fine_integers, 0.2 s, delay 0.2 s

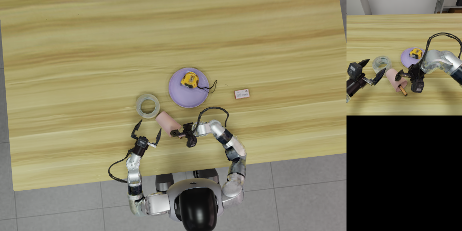R 258 25 104, 0 51 -86, 13 -85 -51, 83. L 292 149 173, 86 -50 -12, 50 86 3, 84. Camera 246 58 1412, 7 -1 -100, -10 -100 0
25789,2501,10386,-25980,-1670,-492,8292,29207,14909,17327,4638,16386,-3709,8420

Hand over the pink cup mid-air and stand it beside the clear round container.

26107,2983,9026,-27151,-5359,-2530,8411,29220,14885,17347,4637,16376,-3716,8420
